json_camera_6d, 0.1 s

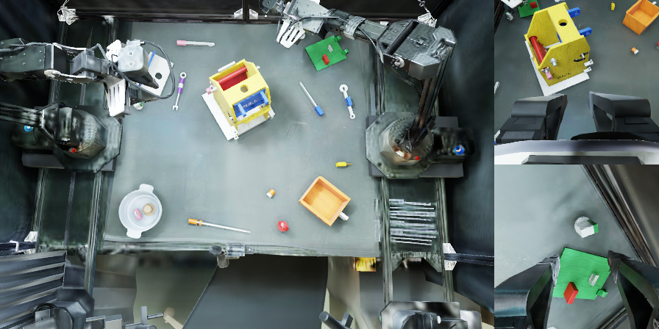R 164 -408 1077, 16 -14 98, 57 -80 -20, 43. L -205 -163 786, 63 8 77, 10 98 -18, 21. Camera 1064, 1 -19 -98
{"right": {"position": [0.164, -0.408, 1.077], "rotation": [-0.809, -0.585, 0.046, 0.566, -0.799, -0.203], "gripper": 0.043}, "left": {"position": [-0.205, -0.163, 0.786], "rotation": [0.770, -0.196, -0.608, 0.105, 0.978, -0.182], "gripper": 0.021}}

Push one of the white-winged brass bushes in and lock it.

{"right": {"position": [0.164, -0.411, 1.079], "rotation": [-0.495, -0.869, -0.007, 0.856, -0.487, -0.172], "gripper": 0.043}, "left": {"position": [-0.205, -0.163, 0.786], "rotation": [0.770, -0.195, -0.608, 0.105, 0.978, -0.182], "gripper": 0.020}}
